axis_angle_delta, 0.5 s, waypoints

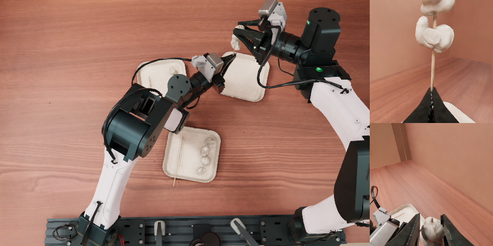R 451 -97 262, 54 82 -19, 83 -56 -2, 23. L 454 -93 128, 58 -80 15, -81 -58 1, 1. Camera 19 28 894, 31 1 -95, -2 -100 -2

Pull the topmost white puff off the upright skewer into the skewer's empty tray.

right position: 0.1 -0.1 0.0; rotation: -0.04 -0.23 -0.97 1.1; gripper: 1.2
left position: 0.0 0.0 0.0; rotation: 0.73 0.47 -0.49 0.5; gripper: 0.0
